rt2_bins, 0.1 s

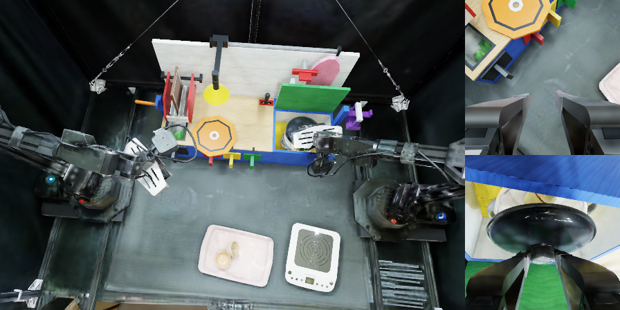R 230 -195 126, 58 16 -80, -23 97 3, 25. L 22 220 227, 28 -34 -90, -78 -63 -1, 25. Camera -230 26 990, 38 1 -93, 6 -100 1

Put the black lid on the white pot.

0 128 128 124 127 129 129 255 128 128 128 128 128 128 145
